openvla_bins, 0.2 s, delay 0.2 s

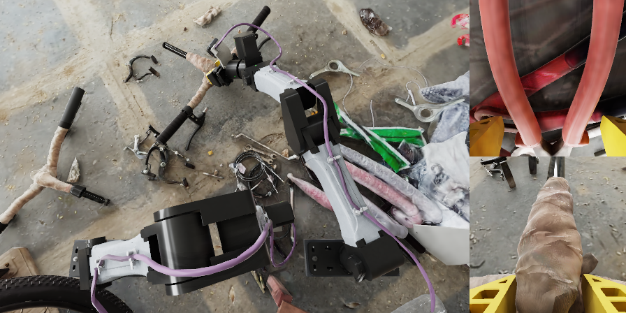R -73 -298 817, -74 -22 64, 50 -81 30, 43. L 41 205 746, 0 26 96, 4 96 -26, 67. Camera 799, 0 -26 -97

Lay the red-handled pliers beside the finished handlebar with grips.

128 128 129 129 129 127 0 128 128 128 128 128 128 184
